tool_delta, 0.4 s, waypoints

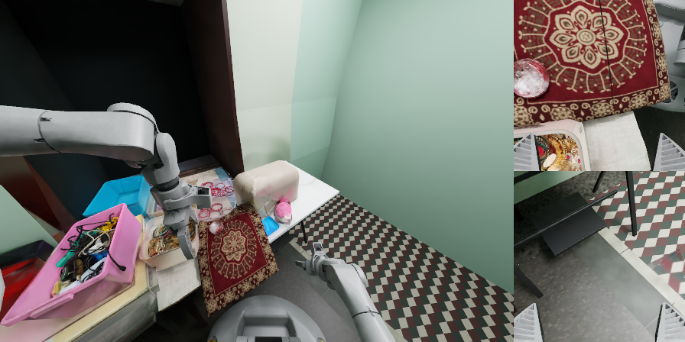R 267 850 377, 2 88 48, 100 -2 -1, 119. L -229 465 289, 0 100 1, 24 1 -97, 118. Base. Camera 650, -1 55 84, 100 2 0

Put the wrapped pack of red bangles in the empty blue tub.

R500500500 L500500500500500500501 B518507482
